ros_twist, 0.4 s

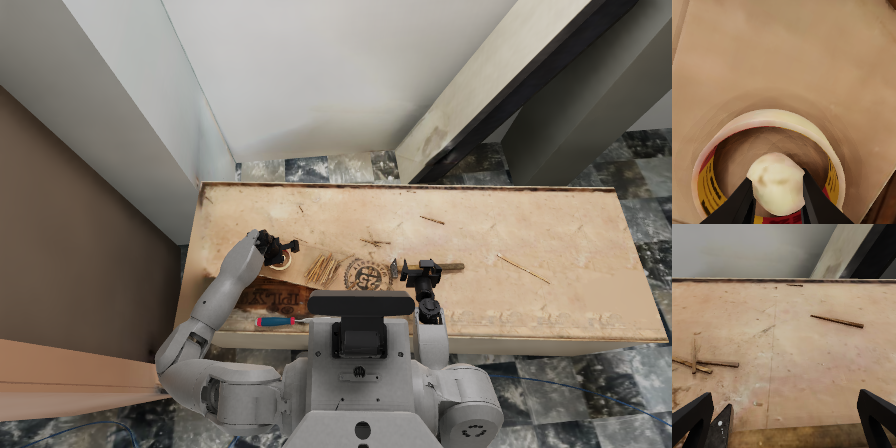R 445 -238 146, 93 1 -37, 1 -100 -1, 89. L 487 280 43, 2 -19 -98, -98 -18 1, 26. Camera 9 31 1378, 43 2 -90, 2 -100 -1

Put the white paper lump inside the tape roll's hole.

right_twist: {linear: {x: 0.000, y: 0.000, z: 0.000}, angular: {x: 0.00, y: 0.00, z: 0.00}}
right_gripper: {position: 0.089}
left_twist: {linear: {x: -0.004, y: 0.000, z: -0.022}, angular: {x: 0.00, y: -0.01, z: 0.01}}
left_gripper: {position: 0.016}
